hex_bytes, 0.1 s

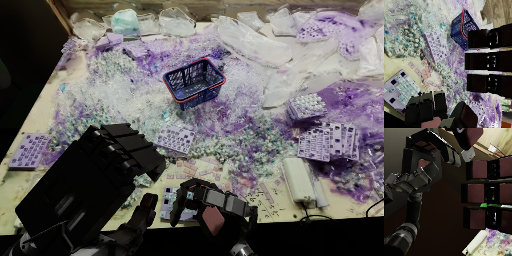R -7 426 78, -20 -48 85, -84 53 10, 21, tips -20 92 161, -35 118 147, -40 132 118, -38 150 92. L -71 342 84, 98 21 -5, -6 4 -100, 32, tips -20 -99 156, -33 -130 148, -40 -149 123, -38 -168 97. Camera 619, 1 85 53, 100 -2 0

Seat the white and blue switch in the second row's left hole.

81D7EE80581683A82DD44800800800800800800800800800800800800800800800800800800BF4800800800800800800800800800800800800
